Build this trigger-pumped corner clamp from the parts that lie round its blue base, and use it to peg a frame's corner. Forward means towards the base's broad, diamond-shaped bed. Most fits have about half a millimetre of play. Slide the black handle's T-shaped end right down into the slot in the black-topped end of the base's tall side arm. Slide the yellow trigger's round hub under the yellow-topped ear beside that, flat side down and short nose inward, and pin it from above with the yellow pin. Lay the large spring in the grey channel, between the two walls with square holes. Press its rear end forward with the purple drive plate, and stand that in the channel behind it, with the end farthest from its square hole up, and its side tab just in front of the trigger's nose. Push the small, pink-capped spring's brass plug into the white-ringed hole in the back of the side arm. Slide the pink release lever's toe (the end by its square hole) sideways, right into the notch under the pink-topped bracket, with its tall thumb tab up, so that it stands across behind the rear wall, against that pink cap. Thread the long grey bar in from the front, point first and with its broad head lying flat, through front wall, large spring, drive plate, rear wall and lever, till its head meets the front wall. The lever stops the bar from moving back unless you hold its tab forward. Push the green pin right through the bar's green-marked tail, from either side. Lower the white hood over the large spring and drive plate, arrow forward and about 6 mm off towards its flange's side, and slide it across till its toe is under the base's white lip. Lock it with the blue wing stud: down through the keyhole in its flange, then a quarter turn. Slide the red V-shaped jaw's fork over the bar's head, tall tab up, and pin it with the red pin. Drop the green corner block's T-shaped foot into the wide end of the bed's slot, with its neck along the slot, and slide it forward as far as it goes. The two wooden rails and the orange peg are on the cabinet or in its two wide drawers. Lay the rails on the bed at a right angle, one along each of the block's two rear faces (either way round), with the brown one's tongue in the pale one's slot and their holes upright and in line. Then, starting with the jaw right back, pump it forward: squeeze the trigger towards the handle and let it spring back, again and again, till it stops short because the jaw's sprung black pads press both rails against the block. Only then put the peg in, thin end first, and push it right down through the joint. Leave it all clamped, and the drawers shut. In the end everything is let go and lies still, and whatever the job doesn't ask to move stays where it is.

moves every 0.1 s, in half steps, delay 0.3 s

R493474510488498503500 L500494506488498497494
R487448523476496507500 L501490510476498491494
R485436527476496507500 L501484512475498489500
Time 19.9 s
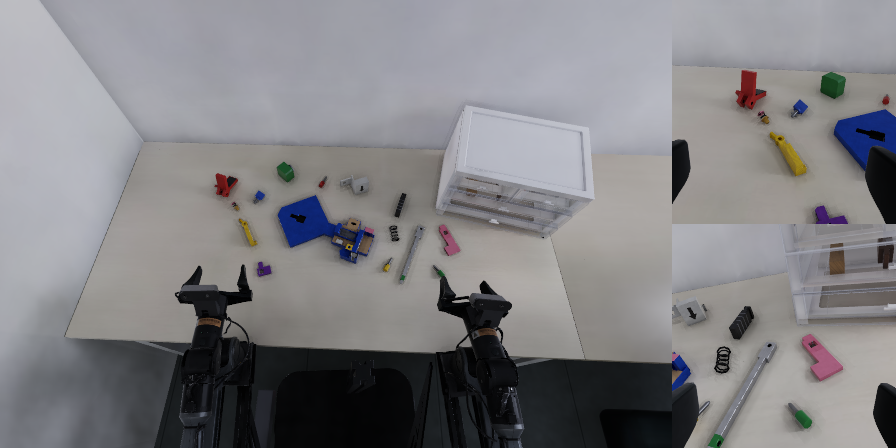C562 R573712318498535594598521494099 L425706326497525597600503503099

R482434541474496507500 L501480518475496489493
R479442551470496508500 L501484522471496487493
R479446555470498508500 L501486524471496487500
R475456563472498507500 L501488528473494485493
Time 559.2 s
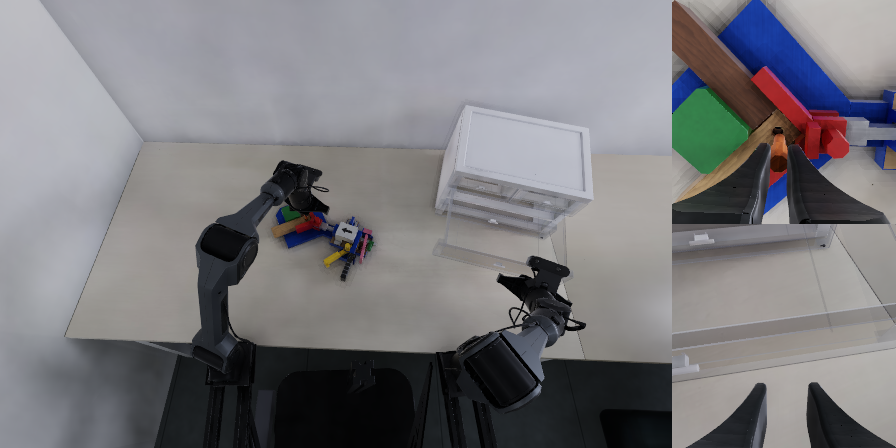C562 R618723320530576557590497456021 L472733378506599511592499460009

hold
hold
hold
hold
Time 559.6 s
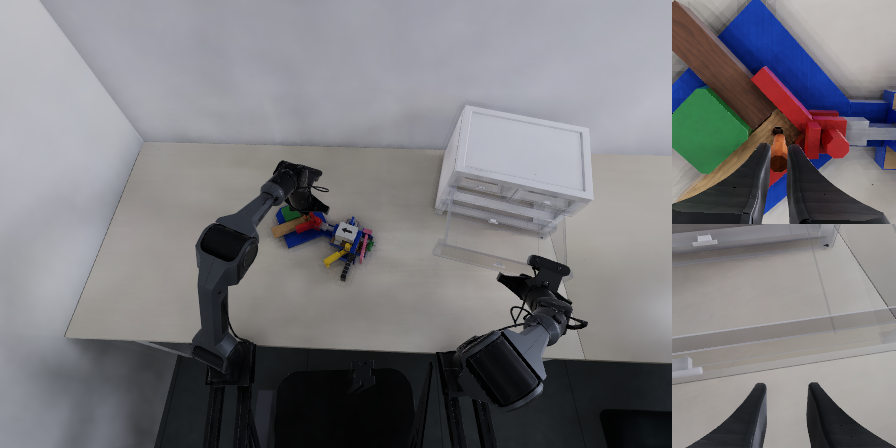C562 R618723321528577557590499457021 L472733378506599511592499460009

hold
L498504500
L496508502502498500492
L496510502
L496510502
L496508502
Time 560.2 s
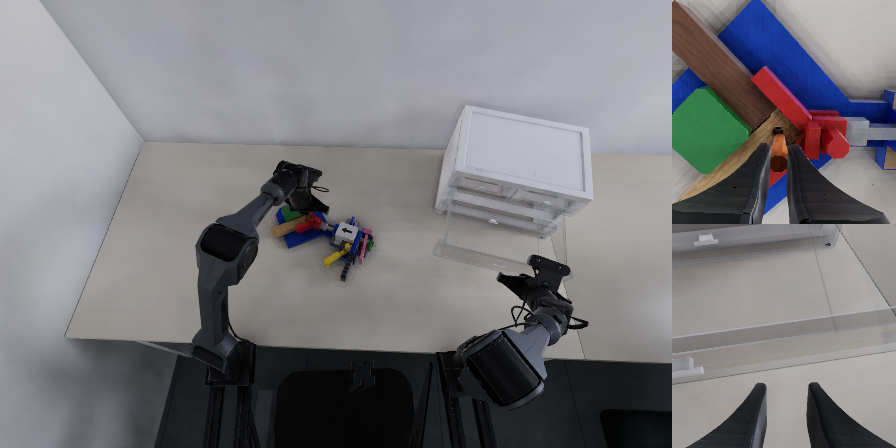C562 R618723321528577557590500457021 L472733378506599512592499460009

L496508502
L496510502
L496512502
L498516500
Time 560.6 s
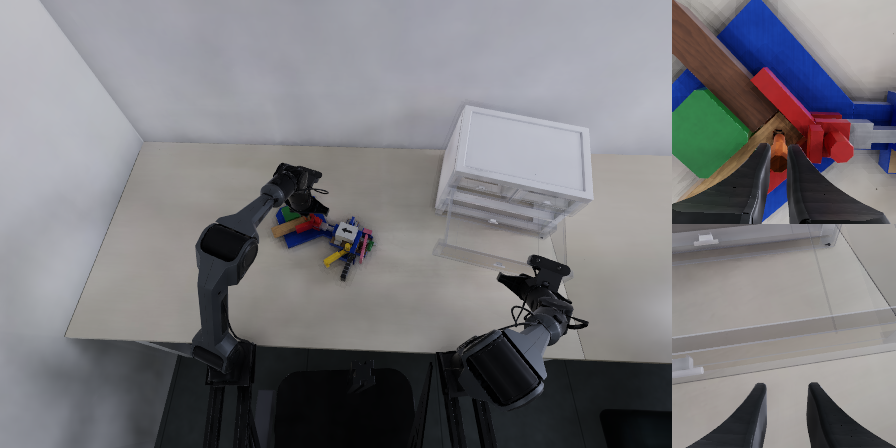C562 R618723321528577557590500457021 L472734378506599513592500460009

L498520500
L498522500
L498524500
L496528500
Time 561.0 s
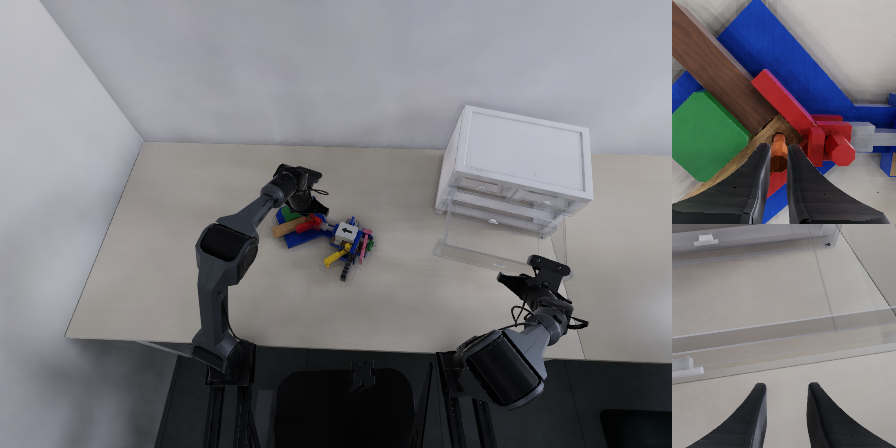C562 R618723321528577557590500457021 L472735378506599513592500460009

L498528500
L498528500
L498532500
L498534500
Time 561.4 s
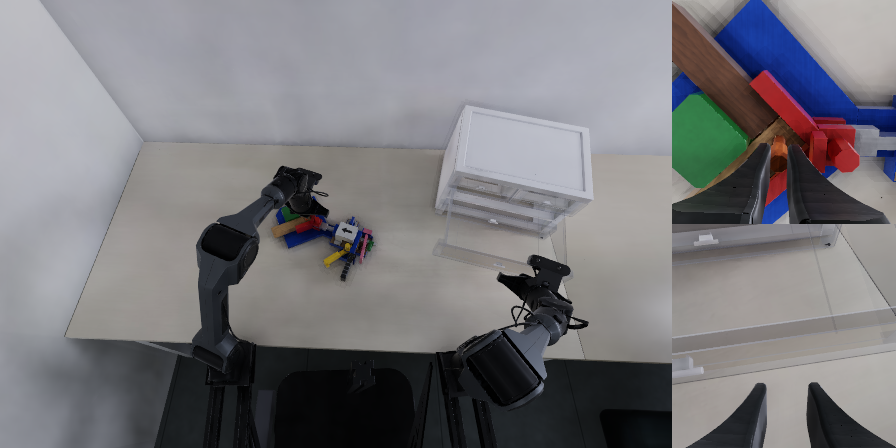C562 R618723321528577557590500457021 L472737378506599514592500460009

L500500500500500500492
hold
L500504500
L500504500
L500506498
L500508498
L500512498
L498514498
L498518498
L498522498
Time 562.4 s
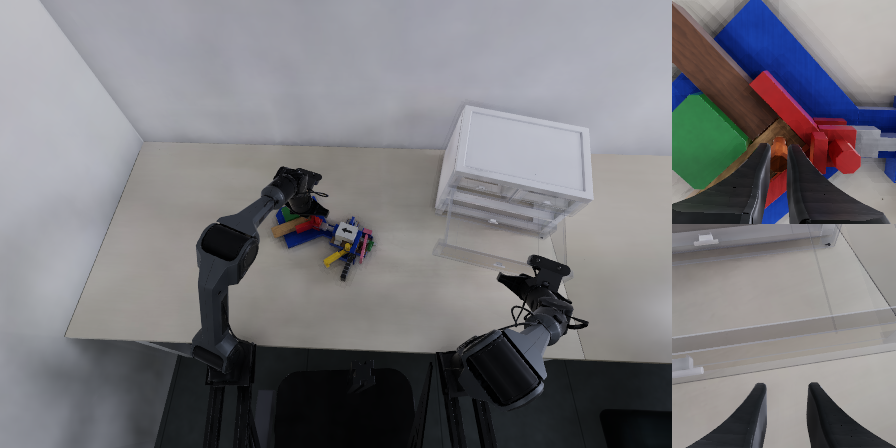C562 R618723321528577557590500457021 L472737378506599514592500460009

L500528498
L500532498
L500536498
L500540498
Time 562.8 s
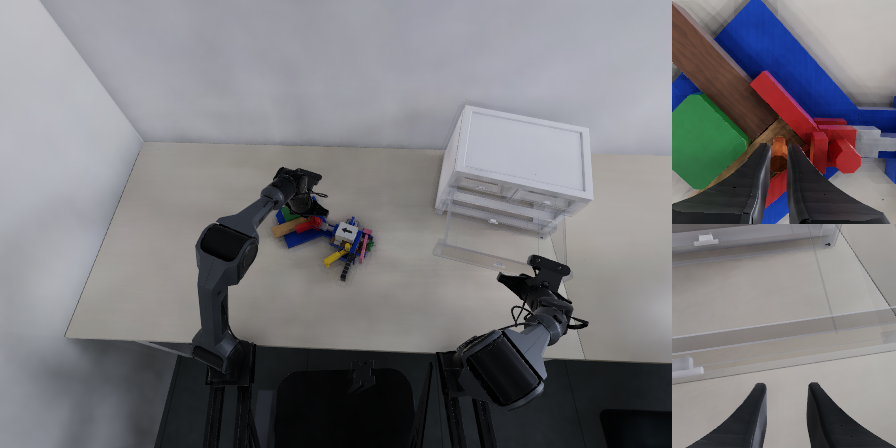C562 R618723321528577557590500457021 L472737378507599515592500460009

L498540498
L500500500500500500492
hold
L500504500
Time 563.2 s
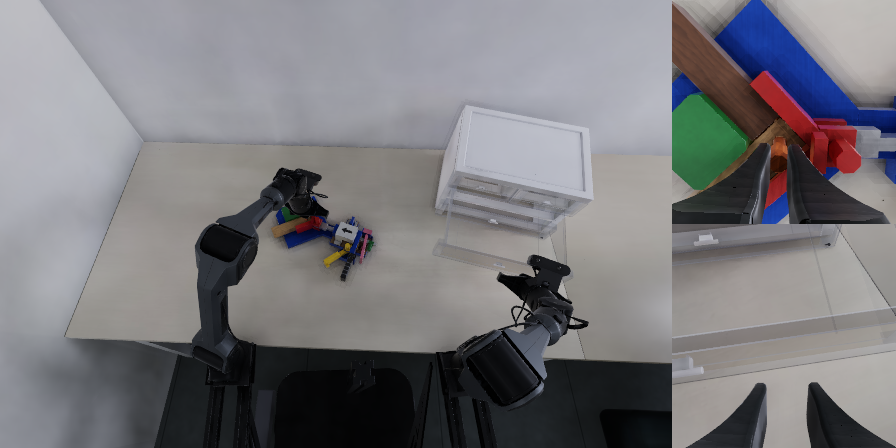C562 R618723321528577557590500457021 L472737378507599515592500460009

L500504500
L498506500496500496492
L496510500492498494492
L494510502490498491492
L494512502485496489492
L494512500492496490492
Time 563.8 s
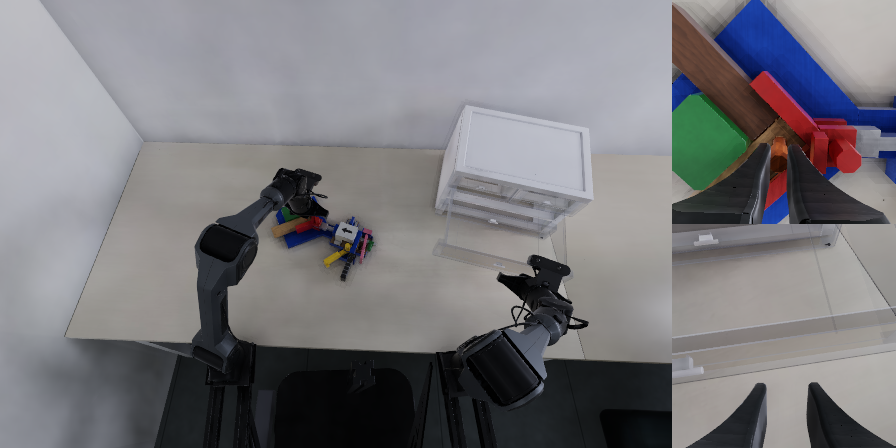C562 R618723321528577557590500457021 L472737378507599515592499460009

L496514498498498494492
L498514498506498500492
L500514496512498503492
L502516496513496511492
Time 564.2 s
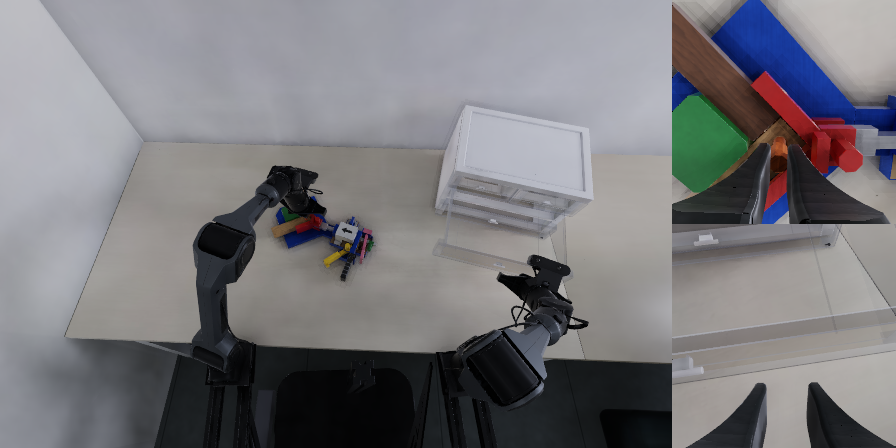C562 R618723321528577557590500457021 L472737378512599512592493461009

L504516498511496517492
L504516498503496522492
L502518500495496522492
L500518502487498517492
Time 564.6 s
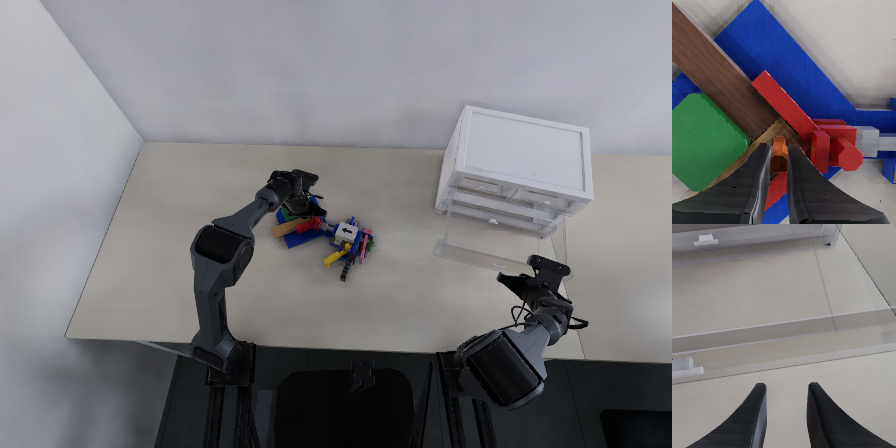C562 R618723321528577557590500457021 L472737378510598518592498461009

L496518504481498513492
L496518504476498505492
L494518504476498499492
L492520504481498489492
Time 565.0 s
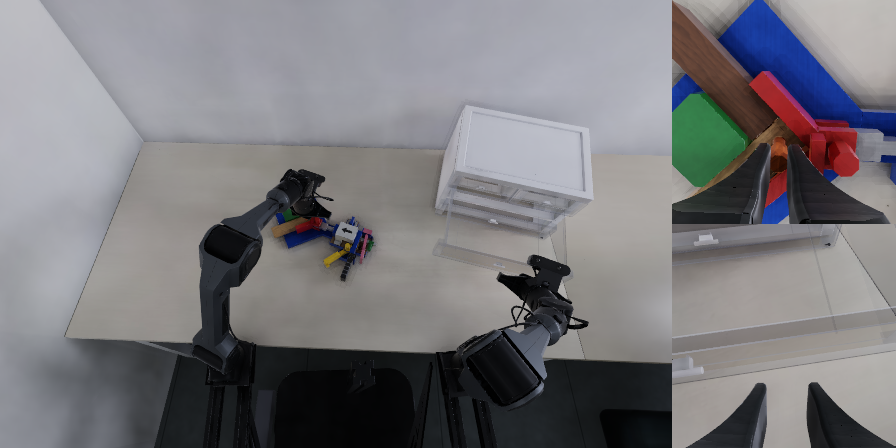C562 R618723321528577557590500457021 L473737378500599517592507461009

L490520503485498481492
L490520501495498478492
L492522500501498480492
L494522498505498490492
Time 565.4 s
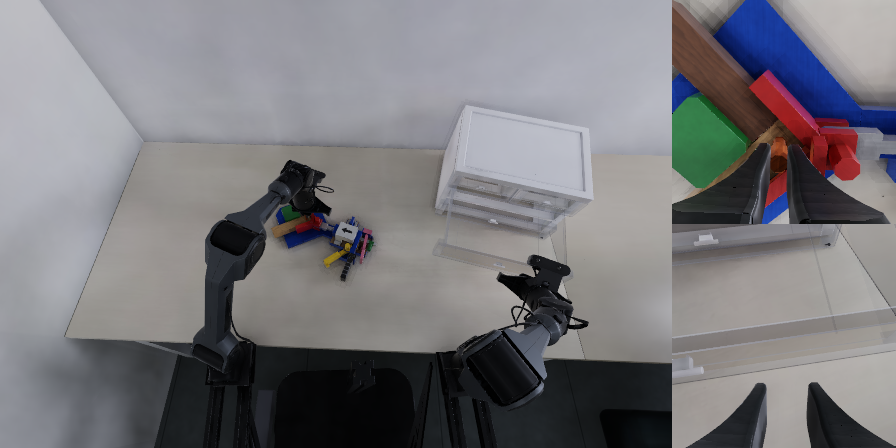C562 R618723321528577557590500457021 L473737379500600508592503461009

L498522498506498498492
L500520498506496508492
L502520498507498514492
L500520498505498512492
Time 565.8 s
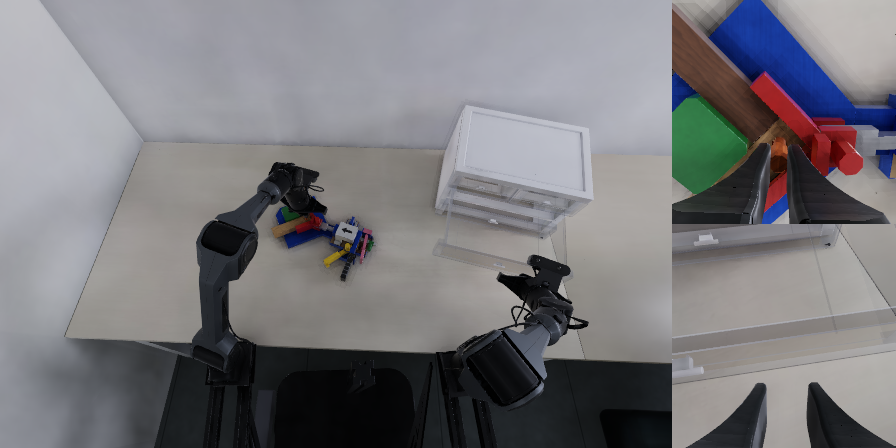C562 R618723321528577557590500457021 L472737379511599508592493460009

L500516500502498506492
L500512500
L500510500
L498510500
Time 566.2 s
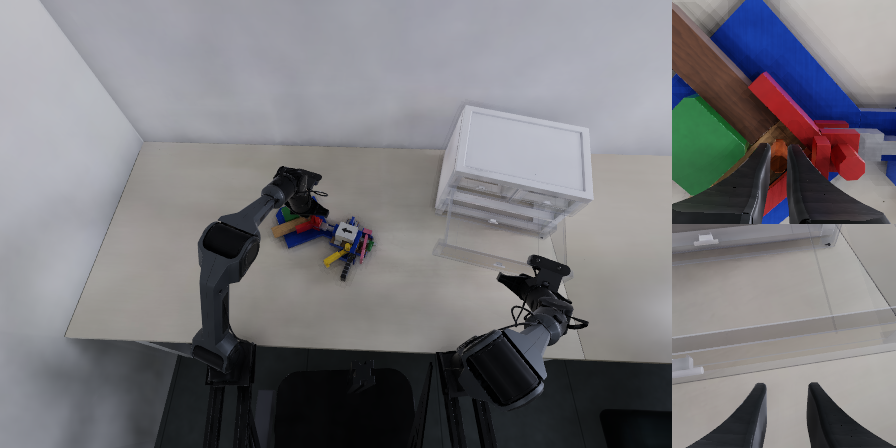C562 R618723321528577557590500457021 L472738378507599512592499460009

L498510500
L500508500
L500506500
L498504500
L498504500
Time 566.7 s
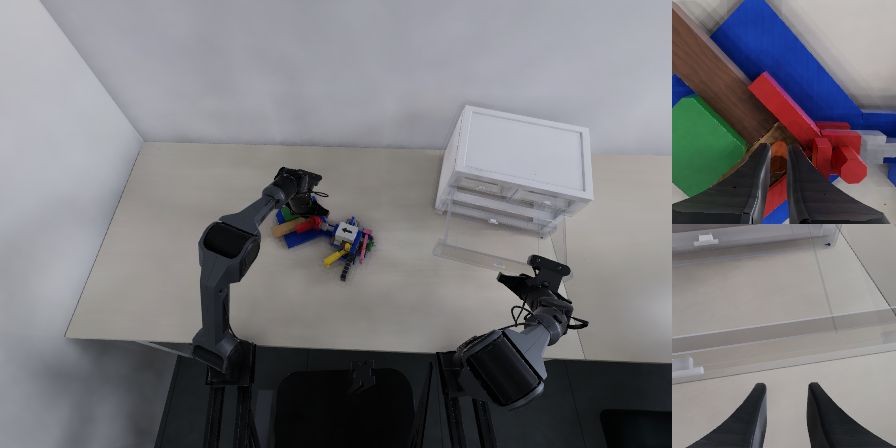C562 R618723321528577557590500457021 L472739378506599512592499461009

L500504500
hold
L500506500
L500508498
L500510498
L500512498
L498514498
L498516498
L500520498
L500522498
L500524498
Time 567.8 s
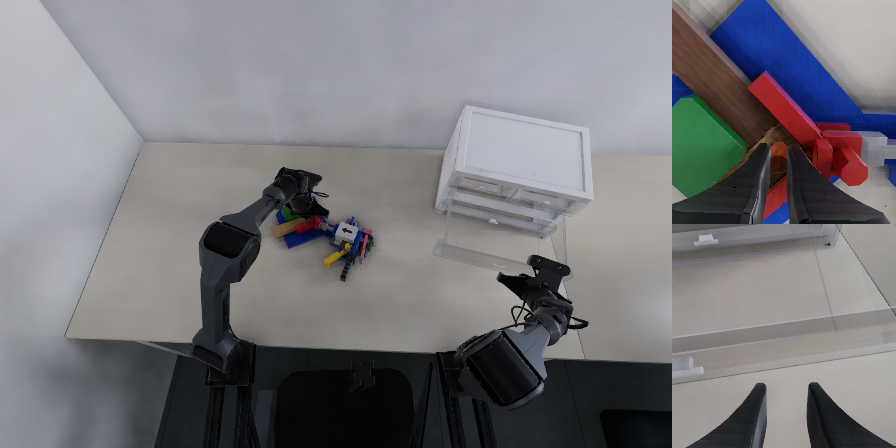C562 R618723321528577557590500457021 L472739378506599513592499461009

L500526498
L500526498
L500524498
L500524498
L500526498
L500526498
L500524498
L500526498
L500524498
L500522498494500500492
L500520500492500500492
L498518500490500501492
L498516502488500501492
L496516500490500497492
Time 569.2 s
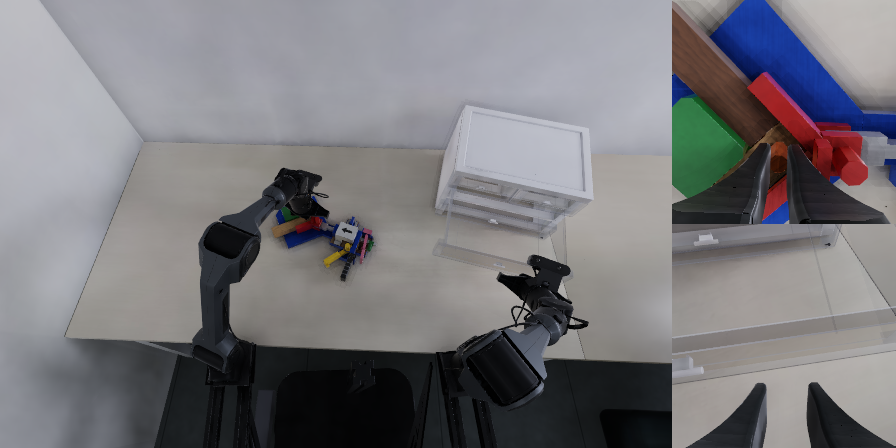C562 R618723321528577557590500457021 L472739378506599513592499461009

L496514500492498492492
L496516498501498488492
L494516496509498488492
L496516496516498495492
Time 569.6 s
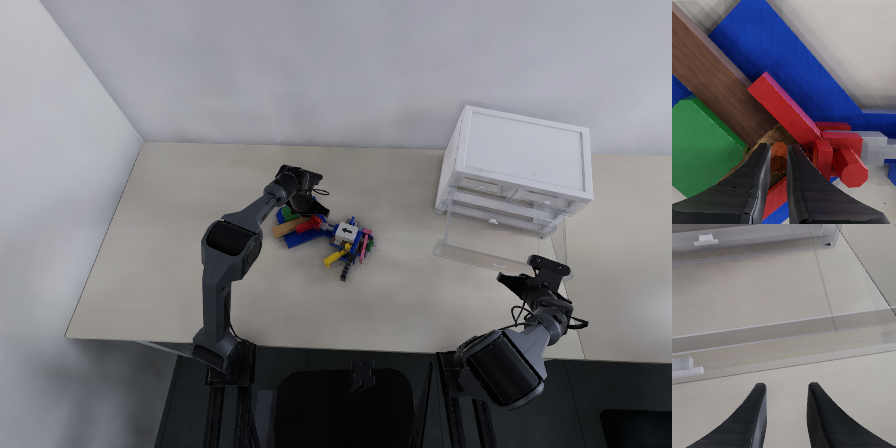C562 R618723321528577557590500457021 L472739379506599509592498461009

L500518496518498503492
L502518498511498511492
L502520500503498520492
L500520502491498516492
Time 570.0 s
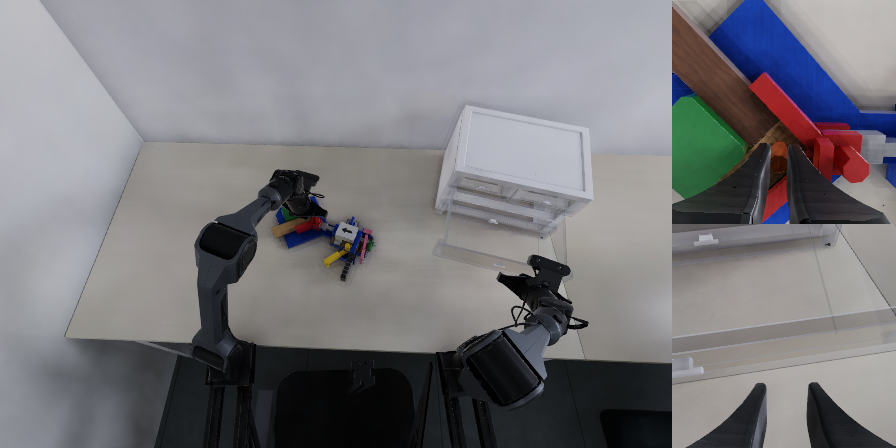C562 R618723321528577557590500457021 L472739378510598515592496461009

L498520504483500513492
L498522504480500501492
L496522502480500493492
L494522500492500490492
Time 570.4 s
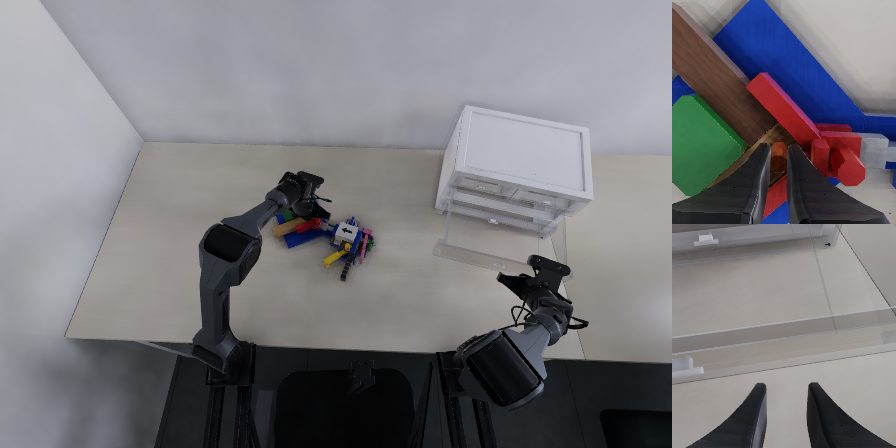C562 R618723321528577557590500457021 L473739378503598518592504462009

L494522498504500492492
L496524496506500496492
L498522498
L498522498
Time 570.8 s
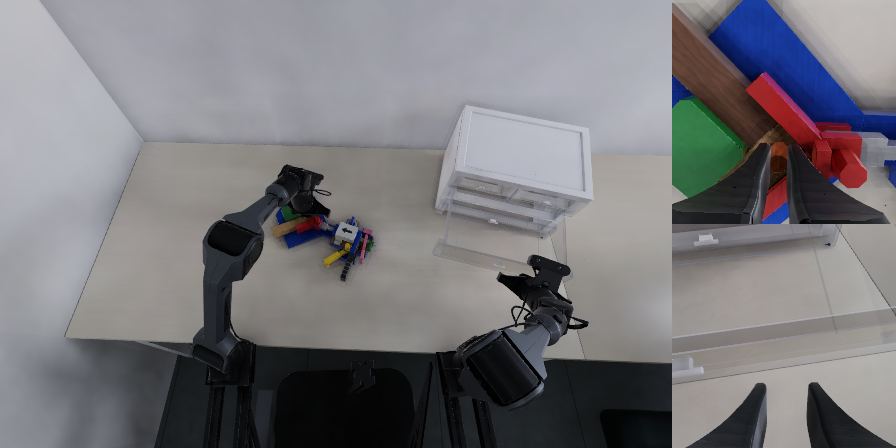C562 R618723321528577557590500457021 L472739379504599511592500461009

L498524498
L498524500
L498522500
L498522500
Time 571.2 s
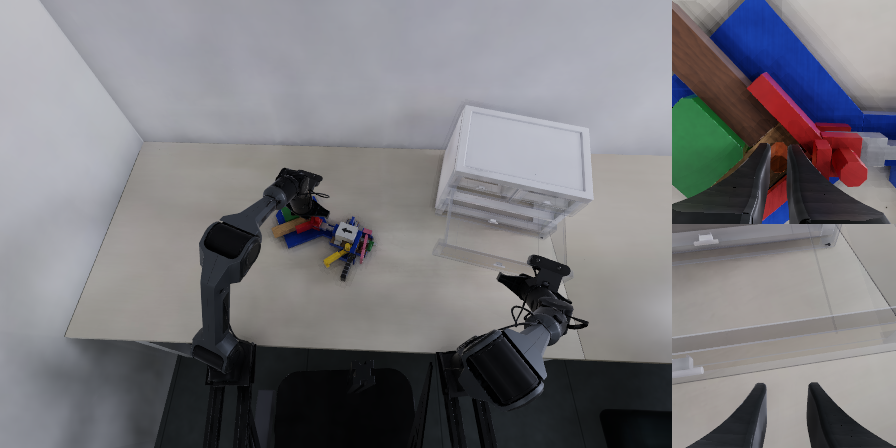C562 R618723321528577557590500457021 L472739378505599513592500461009

L498522500
L498514500500500500514
L498506500
L498506498498500500506
L500494498
L500492498
L500492498
L500492498
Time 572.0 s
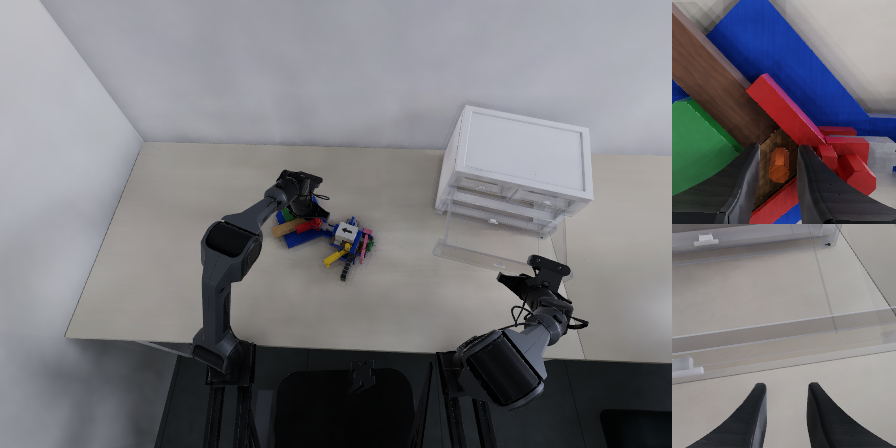C562 R618723321528577557590500457021 L472742379505599513592501461019

L500492498
L500492498
L500492500
L500492502
L502494502
L502494502
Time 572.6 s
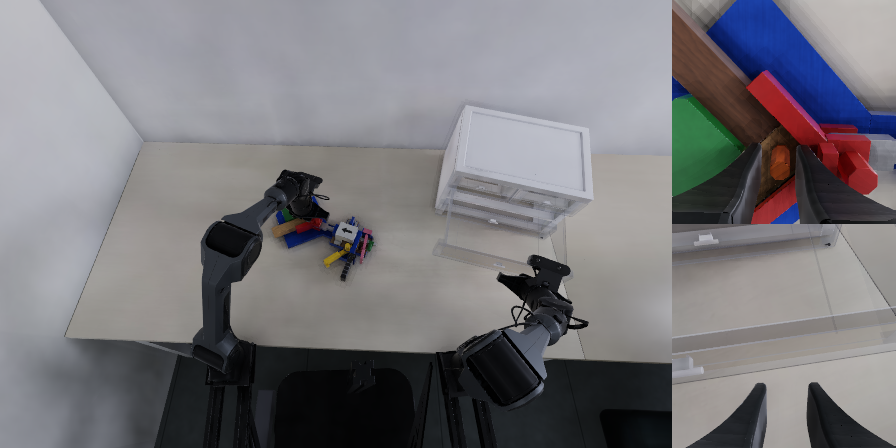C562 R618723321528577557590500457021 L472742378505599512592501461018

L502496500
L502496500
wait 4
R503500516 L500482498
R508500530 L498464494
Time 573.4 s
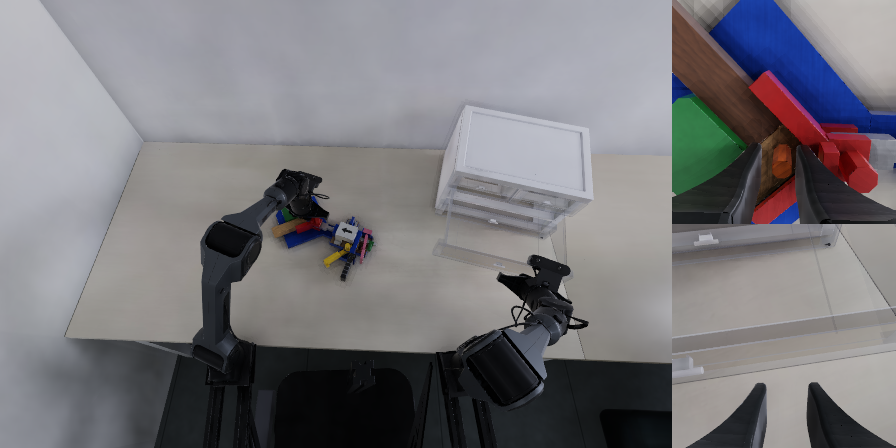C562 R618723321528577557590500457021 L472741378505599512592501461018

R512498541502498500500 L498452492
R518496545 L498446492
R523496557504498498500 L498464494
R524496569506498496500 L500482496
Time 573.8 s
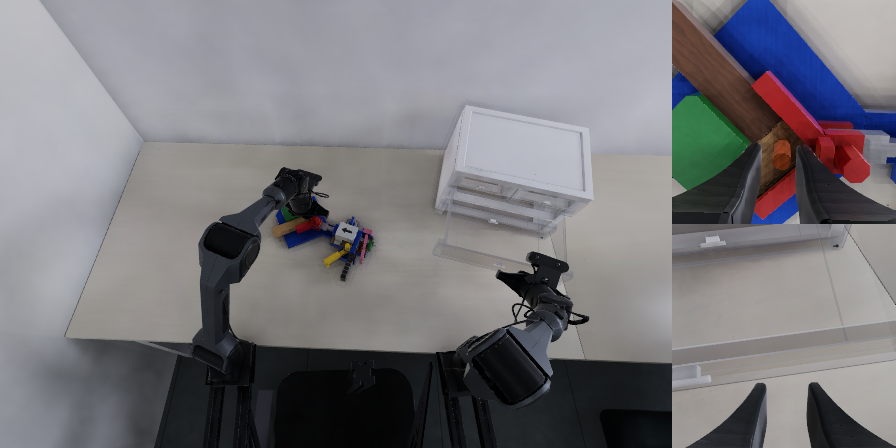C562 R618723324526578558591501458021 L472738378505599513592501461018

R526494579506496494500
R528492583508496494500
R528492585508494494500
R528492587508492494500
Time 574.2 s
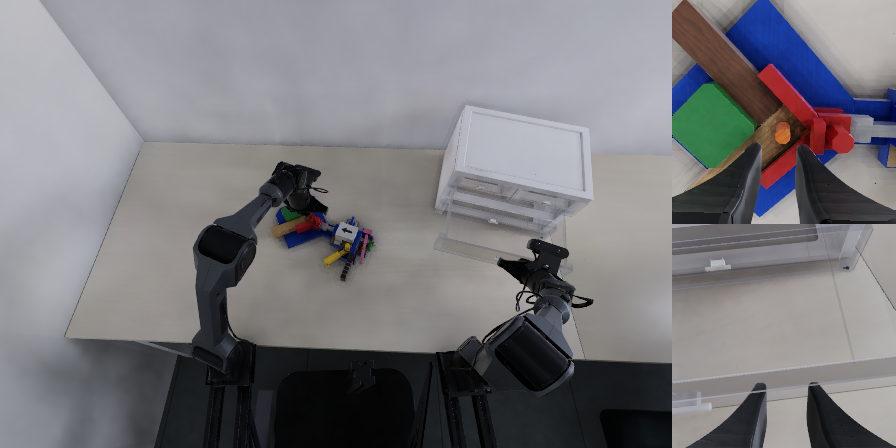C562 R620724333524577559592502460021 L471732377505599513592501462018

R528490587508492494500
R526490587508492494500
R524490583508492494500
R520490573508492496500
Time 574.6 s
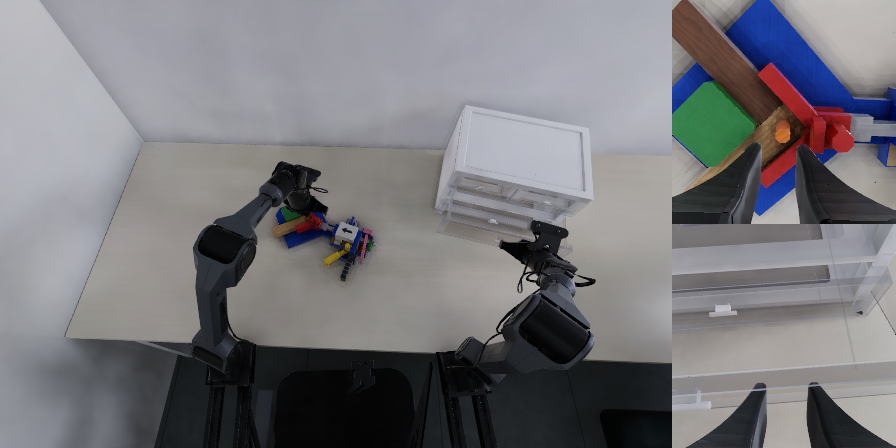C562 R625724347522574563594502465021 L471732377505599513592501462018

R517492559506494496500
R513492549506496496500
R512492541504496496500
R510494536
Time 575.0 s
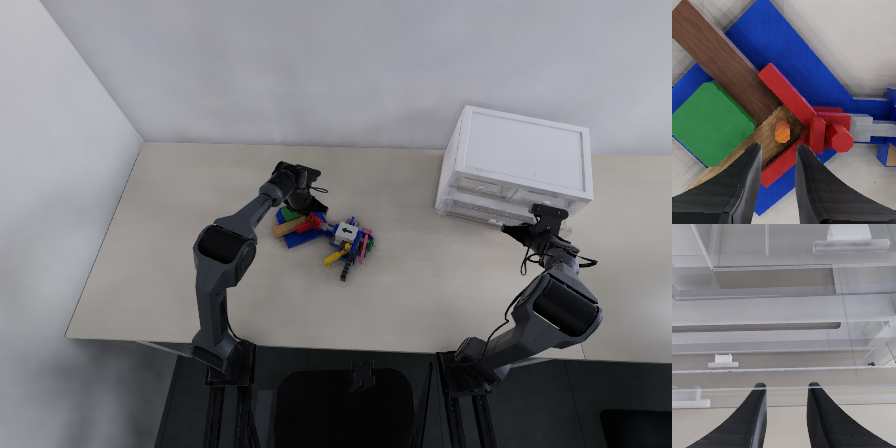C562 R629724360520572567595501469021 L471732377505599513592500462018

R507494526
R505494522
R505494520
R503494518502498498500
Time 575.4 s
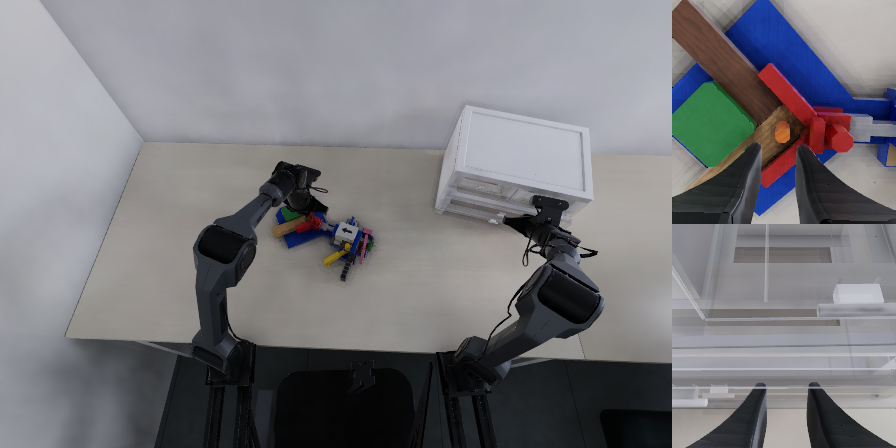C562 R631723366520570568596501471021 L471732377505599513592500462018

R501494520
R501494520
R503494520
R501494514
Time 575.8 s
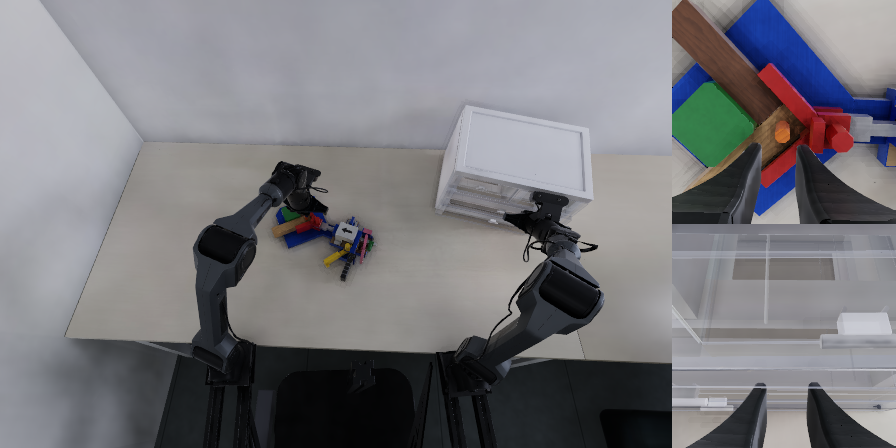C562 R631724369519570568596501472021 L471732377505599513592500462018

R498494508
R498494506
R498494506
R498494508
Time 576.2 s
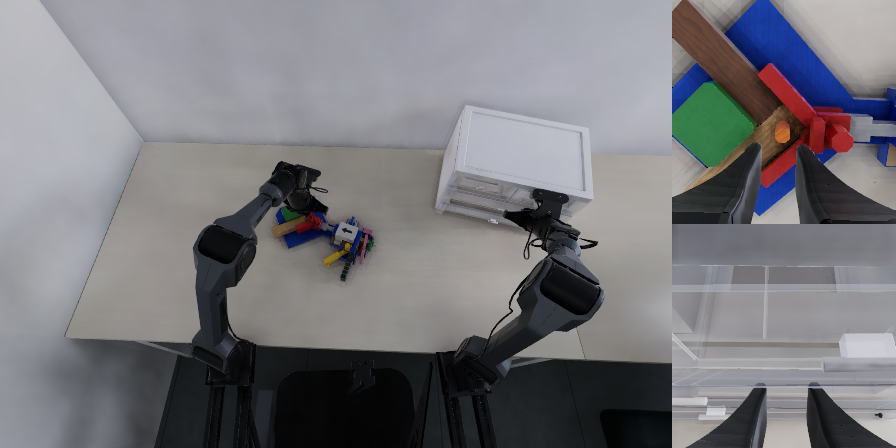C562 R632724371519570569596501472021 L471732377505599513592500462018

R498494506
R498494506
R496494506
R496494506
R498496504
R500496502
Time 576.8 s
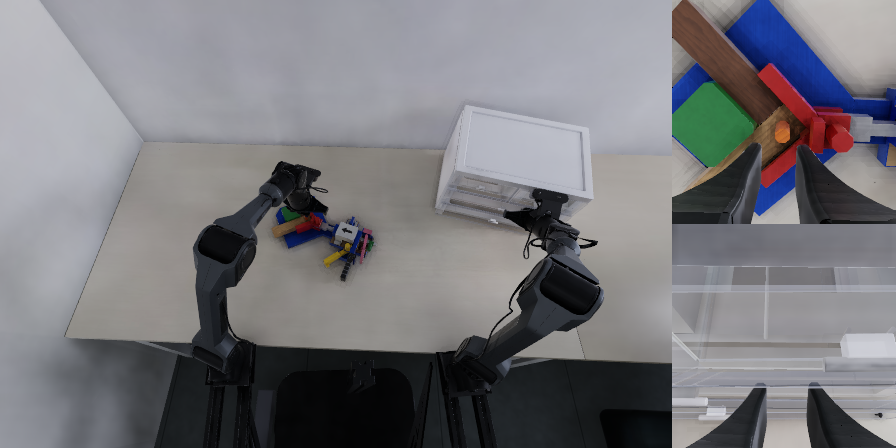C562 R632724371519570568596501472022 L471732377505599513592500462018

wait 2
R497484486 L485476489502498500500
R492470470 L471452479504496498500
R492472470 L473456479
R478478461498498506500 L460458470506494498513
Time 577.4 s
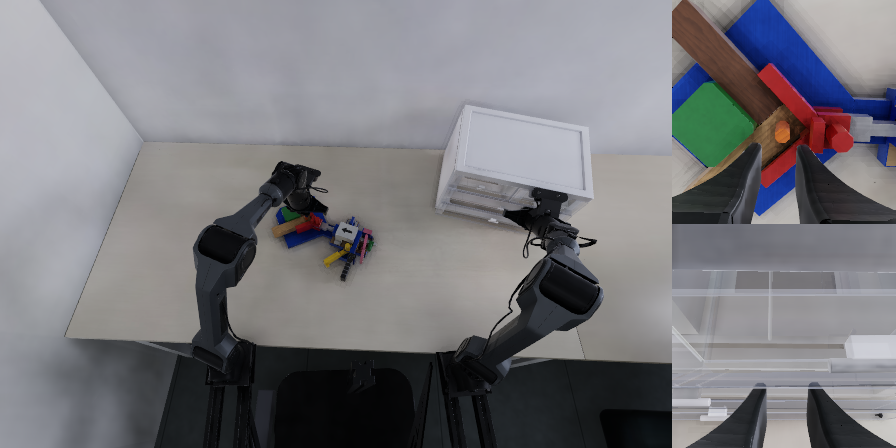C562 R632723371520570569596500472022 L471732377505599513592500462018

R466488452495498512500 L450462458506492498513
R457486444493498514500 L442460453508490498507
R466494454493500512500 L456466470508492498500
R456500458493496512505 L458470466508494498510
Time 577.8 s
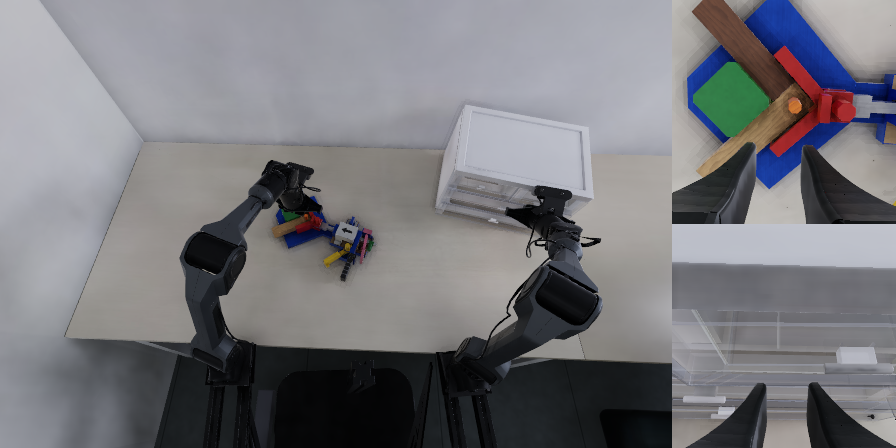C562 R631717370520568570596499473022 L468725374506599515593500463024

R442504463491494512505 L452472456510492495510
R426504464489490513500 L443472447510492495505
R440506469491492510500 L458478462510494497500
R436510471491490510507 L460482458510494497510
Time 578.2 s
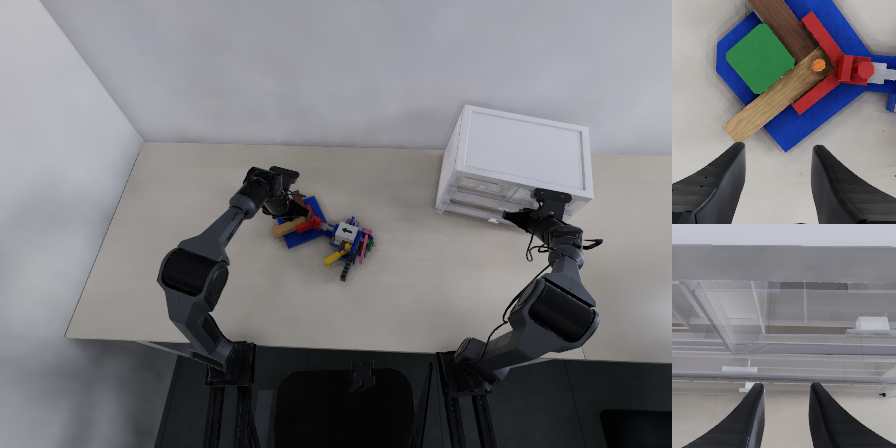C562 R624713364515570569597504476025 L459718366506598519595500468038

R429512474489488511507 L457486448510492497510
R419510474488486509500 L449486439510490497505
R435512477490488506500 L462490454510492497500
R436514471488488507508 L464496452510492497510
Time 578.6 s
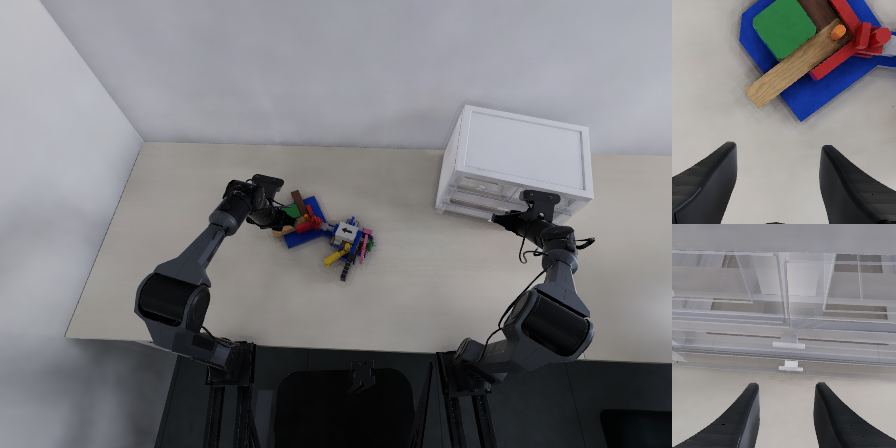C562 R613711362507573568598508482031 L451714358507597523596500471048

R432514467486488507508 L461500444512492497510
R424514462486486507500 L457504432512490497505
R440516465486490507500 L468504452510492497500
R442518461486490505508 L469510449510492497510
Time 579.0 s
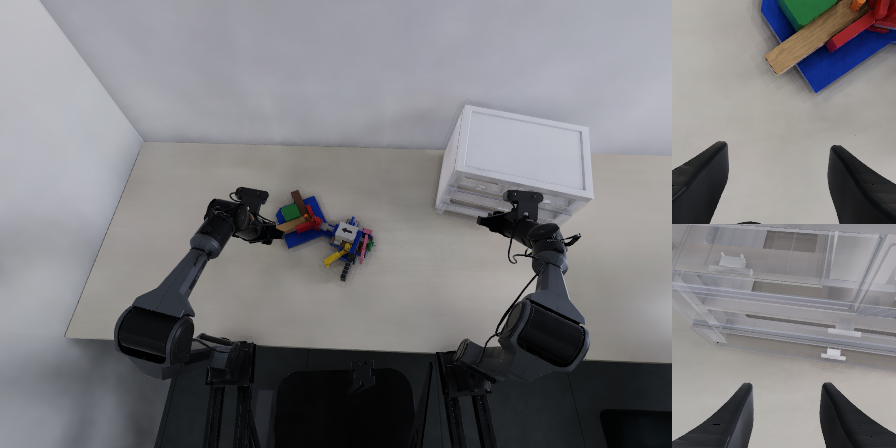C562 R602711361499576565599509490038 L444712349507596528597500476057

R438518455484488505508 L469516443510492497510
R429518448482486503500 L464522432512490497505
R446518455486490503500 L473518449510492497500
R449518447484490501508 L485510475506496500500
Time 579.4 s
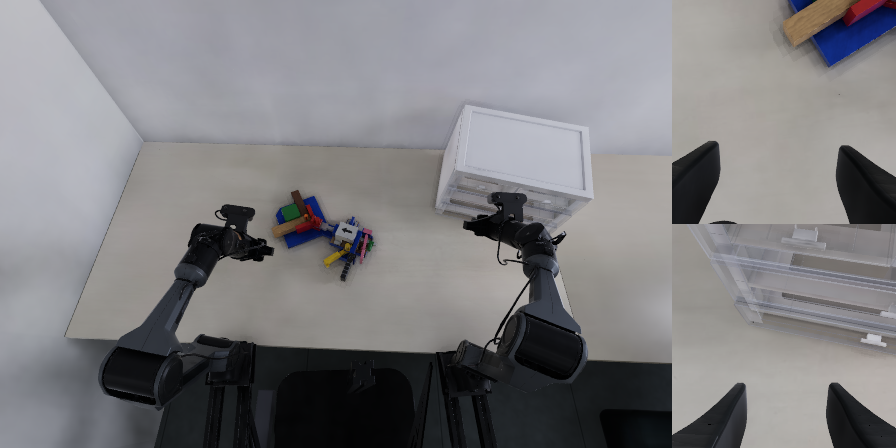C562 R591711357493579561599511497046 L439713339507594533598500480067

R445520439482488499508 L494502496
R436520431480486499500 L498500502
R440524423478488495508
R448524417478488493507
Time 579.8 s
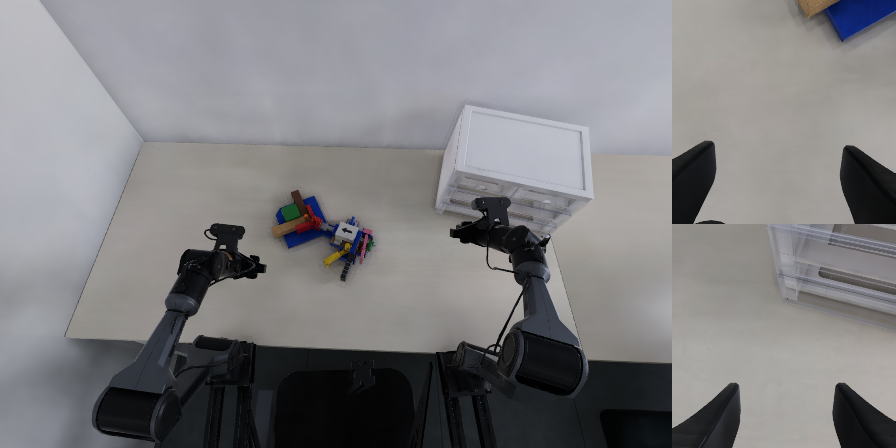C562 R581711352488582556599511505053 L435715331506593536599500484069

R456524418480490493500
R475522435484494495500
R485522443486496493508
R491522444488498491508
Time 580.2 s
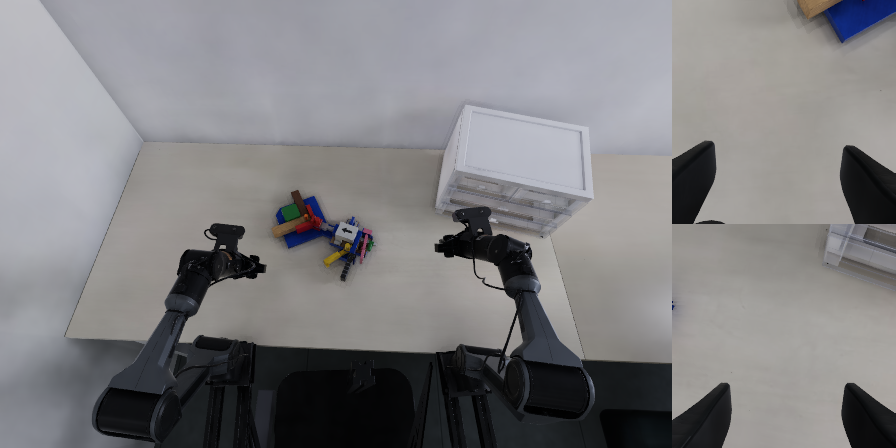C562 R571711343486586549599509512062 L435715331506593536599500484069

R495522446490498491500
R499520450490500493500
R500520458490500493500
R502518462490500495500
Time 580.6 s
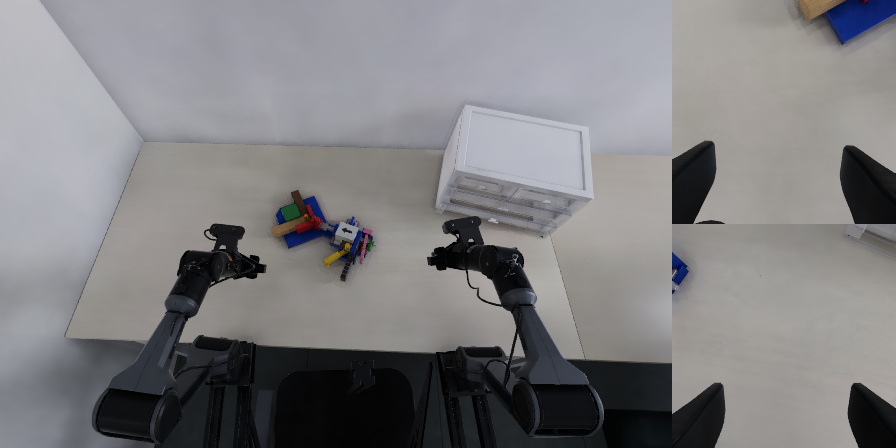C562 R566712334488589543598505517069 L435715331506593537599500484069

R502518466492500494500
R502518466492500494500
R502518466492500494500
R504518468492500494500
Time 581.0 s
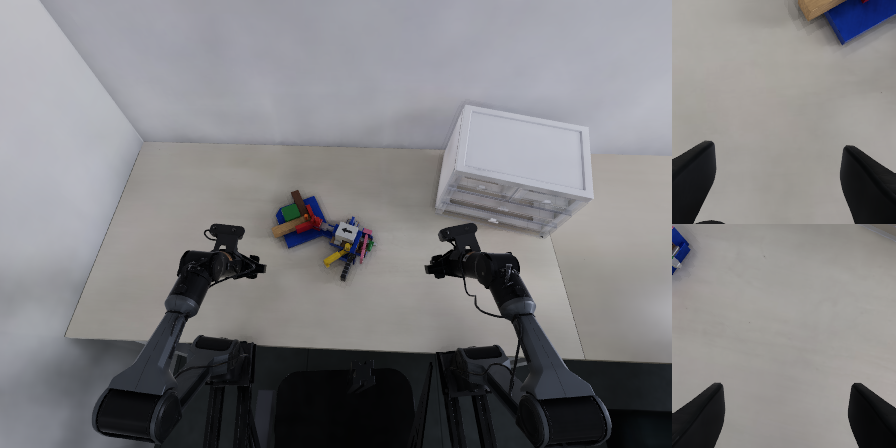C562 R565712330490591541598503519069 L435715331506593537599500484069

R507518474494502496500
R509518480494502496500
R509518484494502498500
R509516486494502498500
